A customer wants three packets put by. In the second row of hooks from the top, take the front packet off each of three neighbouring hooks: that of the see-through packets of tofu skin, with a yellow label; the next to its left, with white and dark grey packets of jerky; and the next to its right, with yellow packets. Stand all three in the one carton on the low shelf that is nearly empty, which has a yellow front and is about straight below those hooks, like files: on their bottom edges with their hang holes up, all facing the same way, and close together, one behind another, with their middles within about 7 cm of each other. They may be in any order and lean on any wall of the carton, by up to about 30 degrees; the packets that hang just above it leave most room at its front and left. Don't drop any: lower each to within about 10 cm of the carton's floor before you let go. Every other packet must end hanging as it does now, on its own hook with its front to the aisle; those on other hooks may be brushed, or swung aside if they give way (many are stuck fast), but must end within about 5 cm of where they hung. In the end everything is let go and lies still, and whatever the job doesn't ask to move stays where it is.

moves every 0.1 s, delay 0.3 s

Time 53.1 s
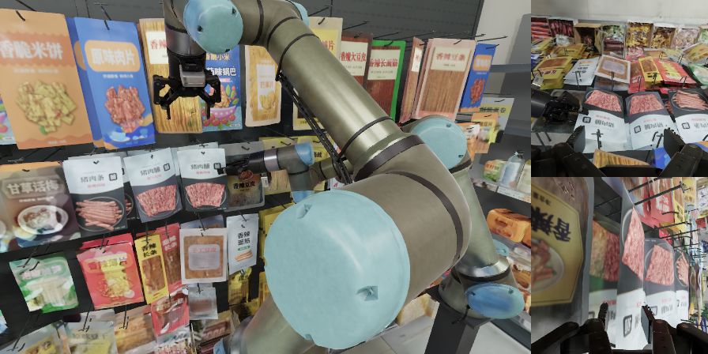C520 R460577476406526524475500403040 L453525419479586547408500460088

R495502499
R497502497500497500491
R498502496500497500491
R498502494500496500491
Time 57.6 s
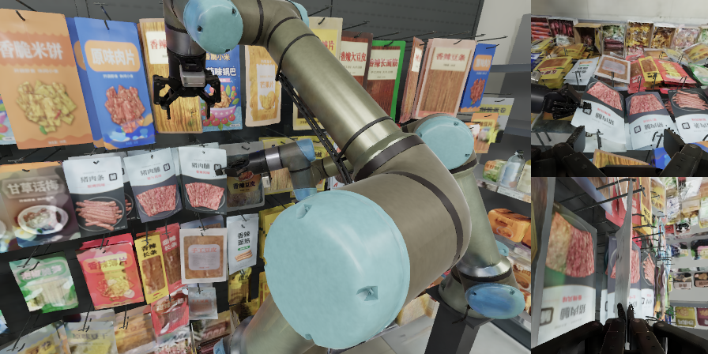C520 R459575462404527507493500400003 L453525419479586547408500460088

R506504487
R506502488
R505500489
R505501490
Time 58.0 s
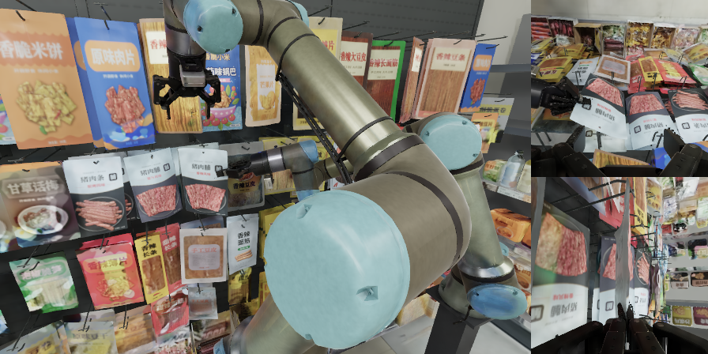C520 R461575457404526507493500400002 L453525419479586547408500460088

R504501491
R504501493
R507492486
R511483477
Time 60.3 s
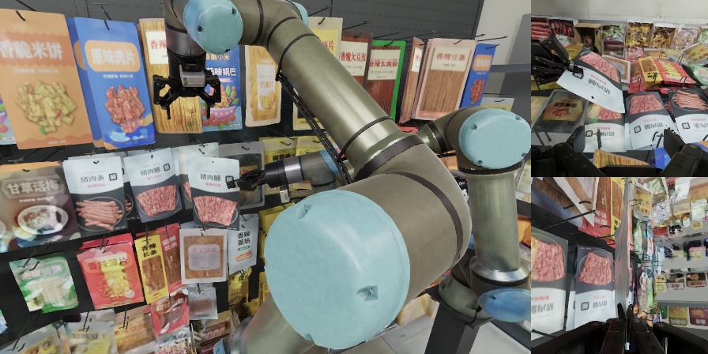C520 R475577432405528511488499401003 L453525419479586547408500460088

R530506482
R508499495
R500497500
R500497499
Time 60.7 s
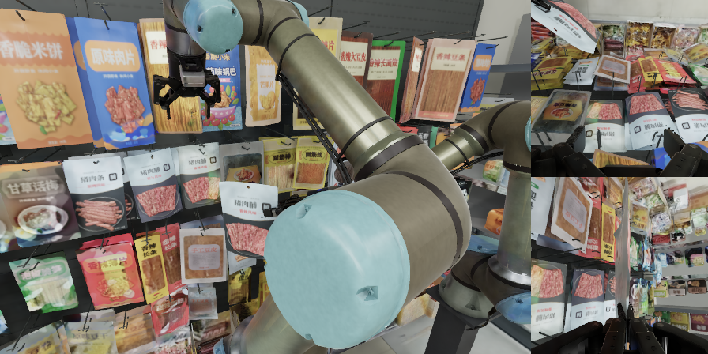C520 R501586411406528519480500402003 L453525419479586547408500460088

R500497499
R500498499
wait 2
R498501501
R494507503
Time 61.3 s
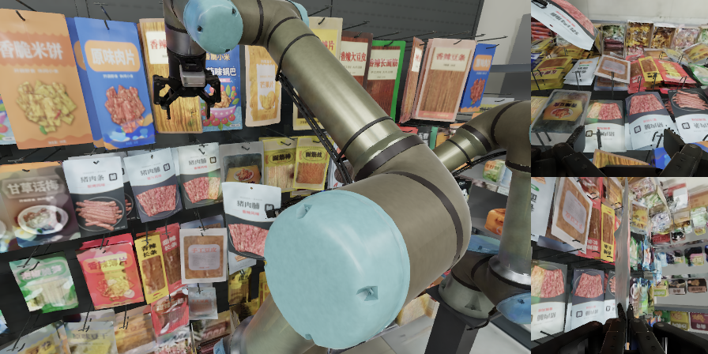C520 R502586410406528519480500402003 L453525419479586547408500460088

R486517507501502500497
R479529511501503500497
R473540514502505500497
R470551516502505500497
R468562519503506500497
R469572520503506500497
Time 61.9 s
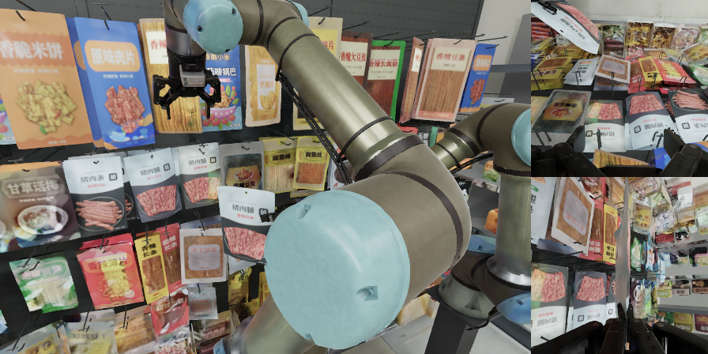C520 R496594413406527522477501403003 L453525419479586547408500460088

R472583522503507500497
R478592523502507499497
R485601523503508499497
R494607523503508499497
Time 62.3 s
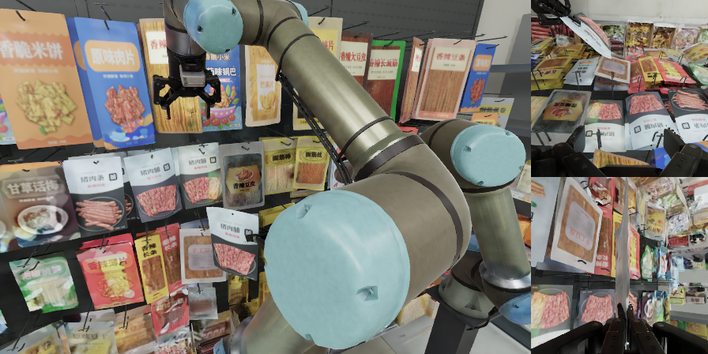C520 R486614419408525529471504404003 L453525419479586547408500460088

R505612521503508500497
R516615519503508500497
R528615519503508500497
R538613517503508500497
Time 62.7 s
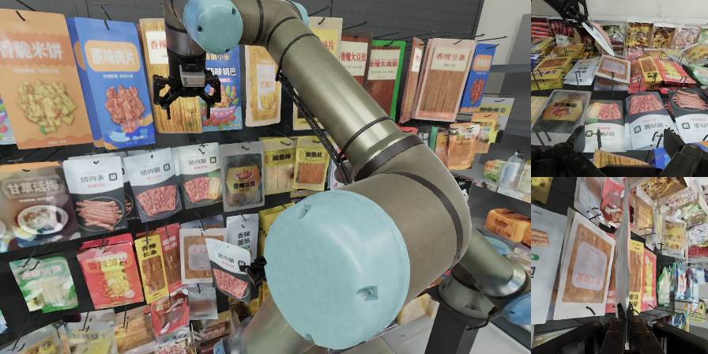C520 R481649427411524539462507408003 L453525419479586547408500460088

R547608515503508500497
R554601513503508499497
R559592511503507499497
R561581508502506499497
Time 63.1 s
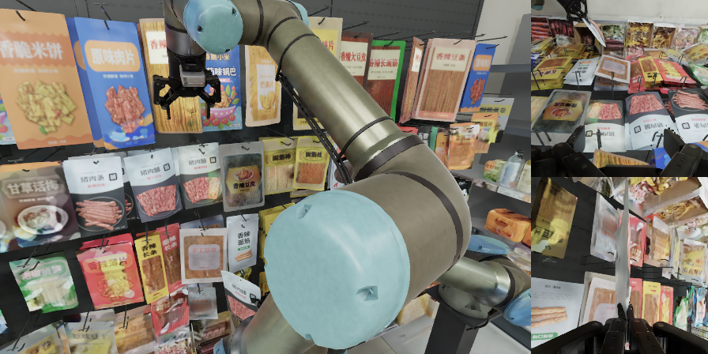C520 R493694434416522549452510413003 L453525419479586547408500460088

R560570507502506500497
R555559506501505500497
R548547504501504500497
R537534502
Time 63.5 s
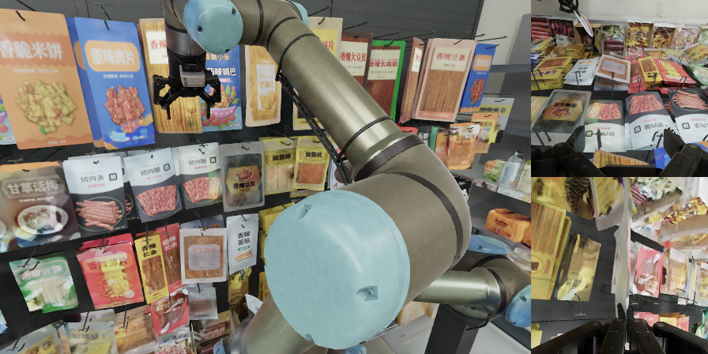C520 R511721437420521556445512417003 L453525419479586547408500460088

R524520502501502499497
R511510501
R504503501
R502502500
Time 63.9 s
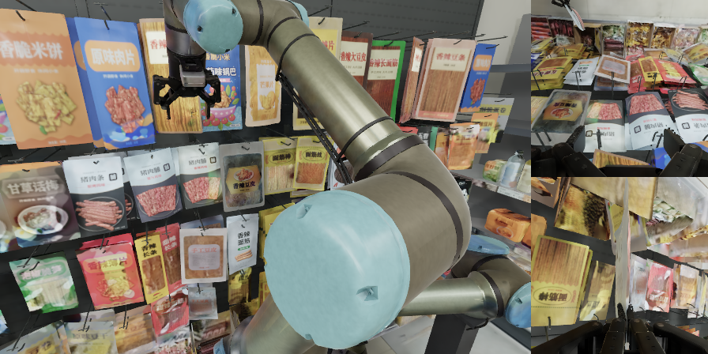C520 R527736438422520560442513420003 L453525419479586547408500460088

R502502500
hold
hold
hold
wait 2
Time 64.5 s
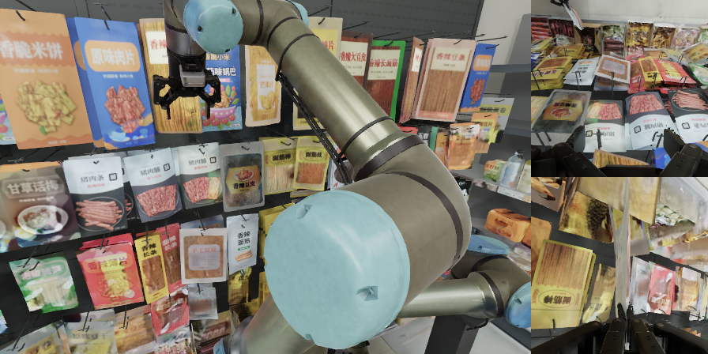C520 R528738439423520560441514420003 L453525419479586547408500460088

hold
R495502503500501500497
R483508513500504500497
R467516526500508500497
R452521540499512500497
R443519548499514500497
R438513553500516500497
R441506553500515500497
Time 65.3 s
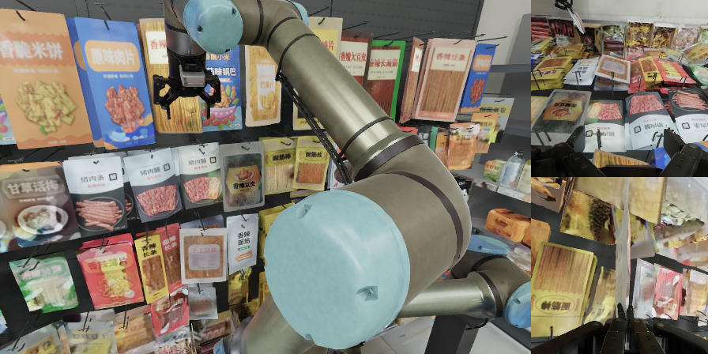C520 R519742446428520566435514425003 L453525419479586547408500460088

R448500548500514500497
R461496540500511500497
R475495525500508500497
R489497512500504500497
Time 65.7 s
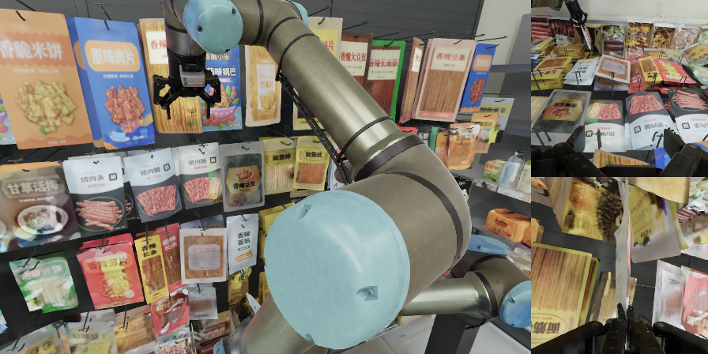C520 R499746462440520577424514437003 L453525419479586547408500460088

R497500503
hold
hold
hold
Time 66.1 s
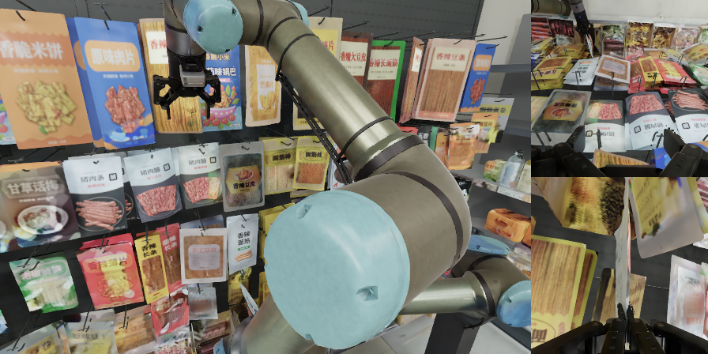C520 R491744471447520582418514444003 L453525419479586547408500460088

hold
R499505501
R497521502499500499497
R496541504498500499497
R496559505497500498497
R500567506496501498497
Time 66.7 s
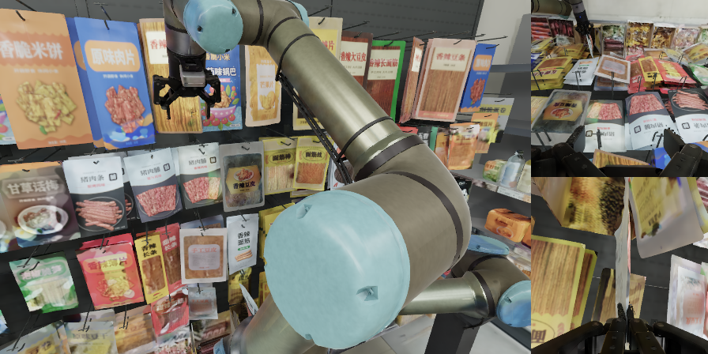C520 R490746471447520582418514444003 L453525419479586547408500460088

R504568505496501498497
R508561504496501498497
R509549503497500498497
R508532502
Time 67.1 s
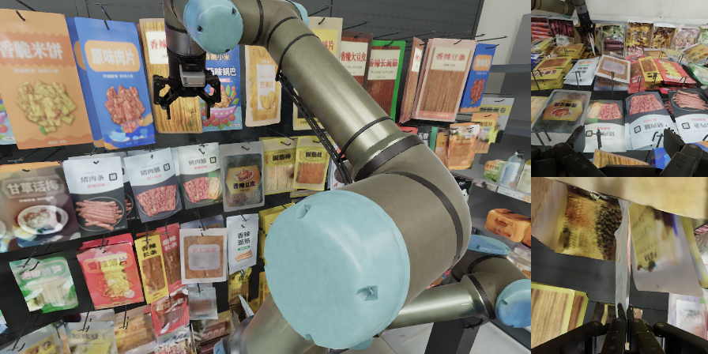C520 R489766473448524582418514444003 L453525419479586547408500460088

R504515500
R501504500
hold
hold
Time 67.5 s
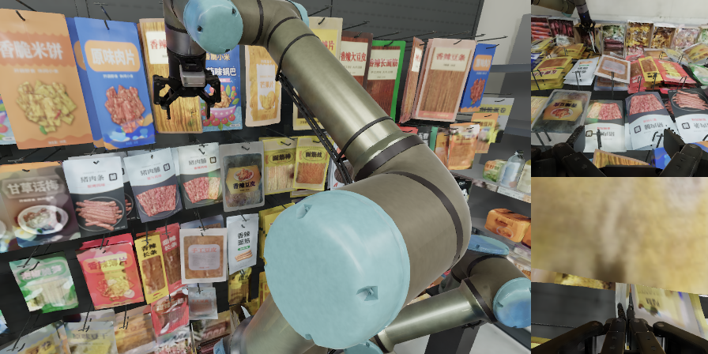C520 R492782474449528581418514444003 L453525419479586547408500460088

hold
R495504501498501499497
R484512503494501497497
R476519505490502495497
R478518505491502495497
R488510503495501497497
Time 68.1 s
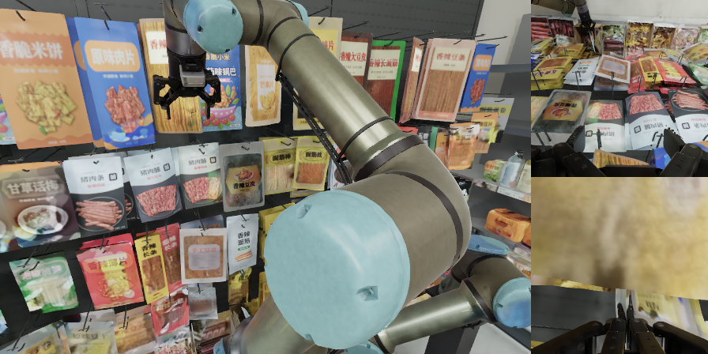C520 R490783474450531581418513444003 L453525419479586547408500460088

R494500501
hold
hold
R499498500
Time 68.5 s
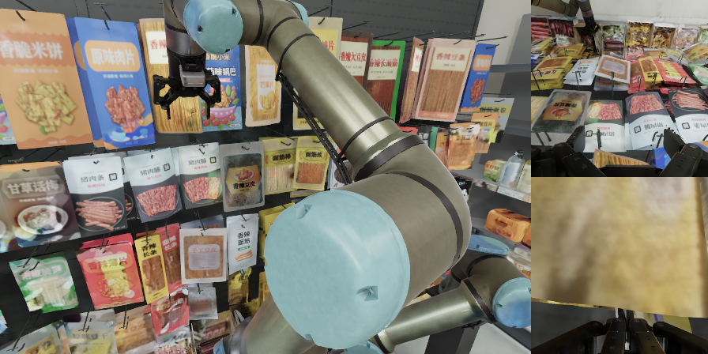C520 R485788476453539579418513444002 L453525419479586547408500460088

R499498500
R499498500
R499498500
hold
hold
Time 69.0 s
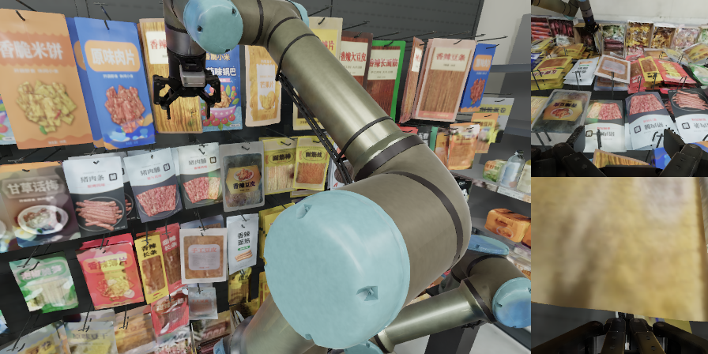C520 R485788476453540579418513444002 L453525419479586547408500460088

hold
hold
R500500500500500500515
R500500500500500500515
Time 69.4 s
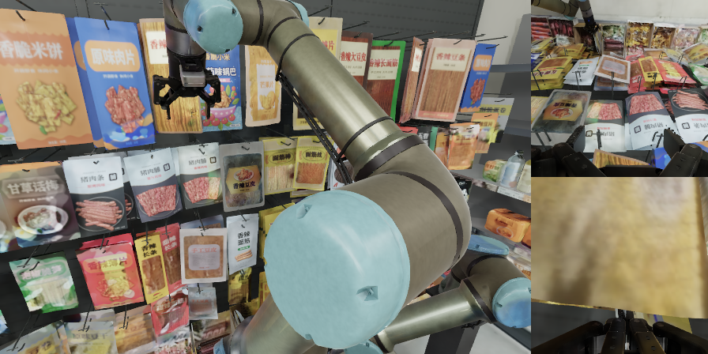C520 R485788476453540579418513444002 L453525419479586547408500460088

R500500500500500500515
hold
hold
hold
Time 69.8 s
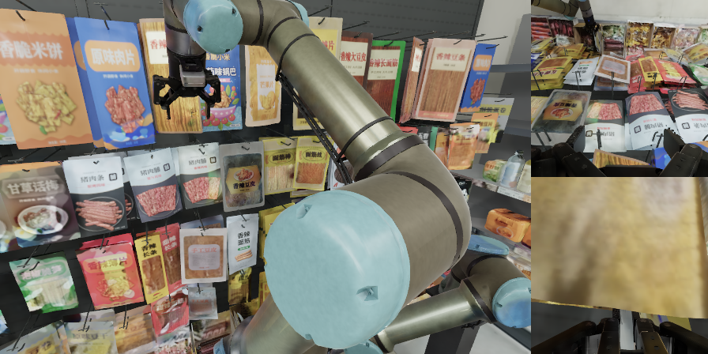C520 R485788476453540579418513444015 L453525419479586547408500460088

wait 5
R504493491
R508485481
R510478474
R510477474
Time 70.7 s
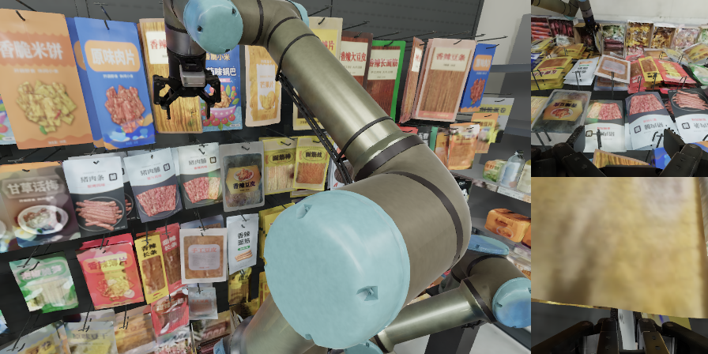C520 R485788475453540579418513444017 L453525419479586547408500460088

R510477475
R511477475
R513467476499499503500
R516459477498498505500
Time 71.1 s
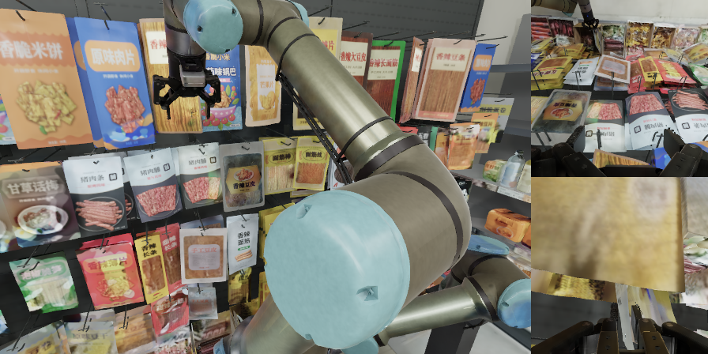C520 R489780466453540579418513444017 L453525419479586547408500460088

R517449479497496506506
R516448480497496506506
R517447481497495506509
R517448480497496507500
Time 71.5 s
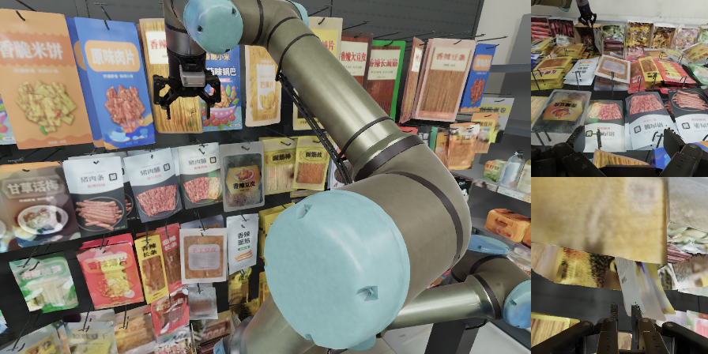C520 R495767458449539577419508442017 L453525419479586547408500460088

R511467488498497505500
R504485494
hold
R502502500
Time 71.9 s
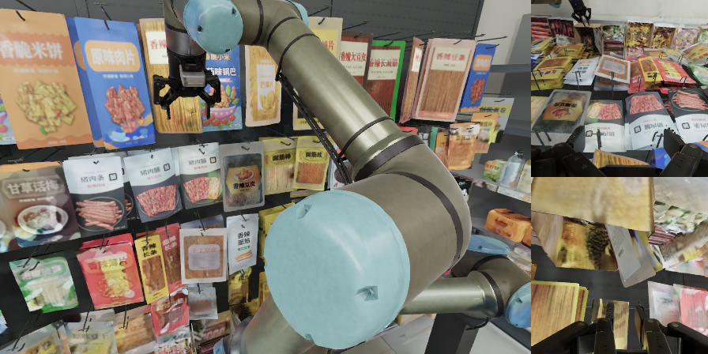C520 R501749451442538572422500438026 L453525419479586547408500460088

R502502500
R501502500
hold
hold
hold
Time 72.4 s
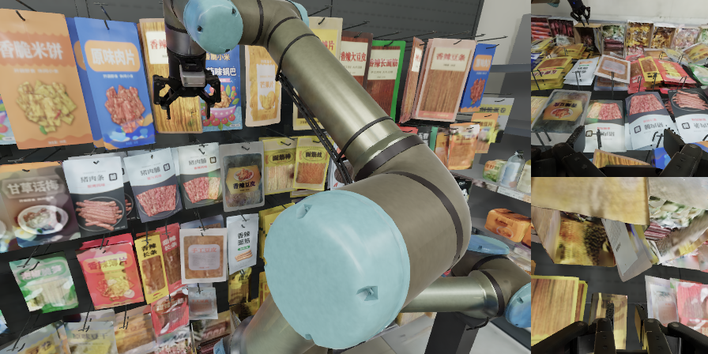C520 R501749451442537572422500437026 L453525419479586547408500460088

hold
hold
hold
hold
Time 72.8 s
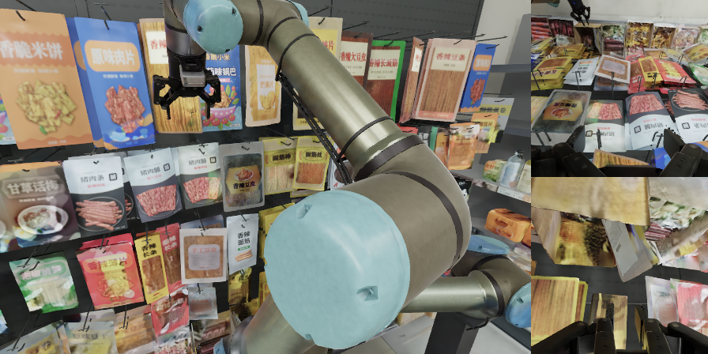C520 R501749451442537572422500437026 L453525419479586547408500460088

hold
hold
hold
hold
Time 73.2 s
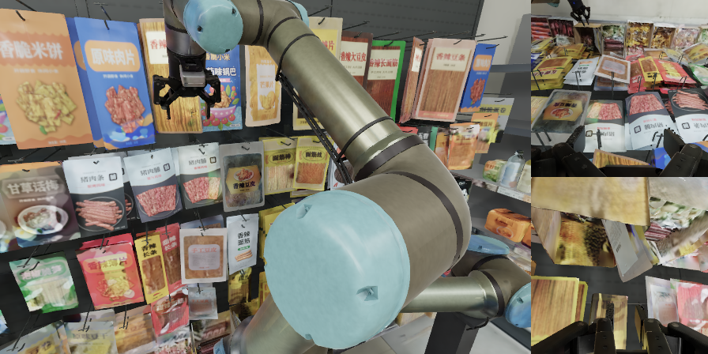C520 R501749451442537572422500437026 L453525419479586547408500460088

hold
hold
hold
hold
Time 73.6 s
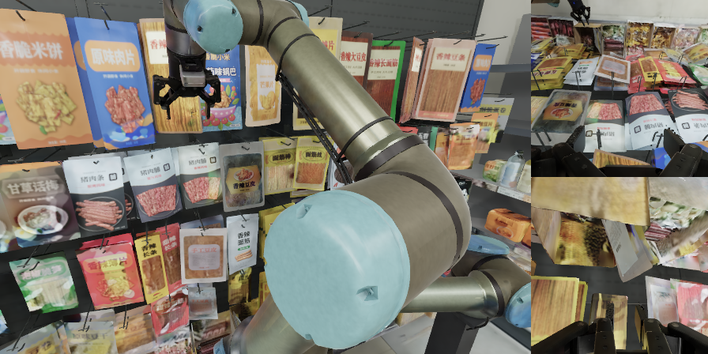C520 R501749451442537572422500437026 L453525419479586547408500460088

done
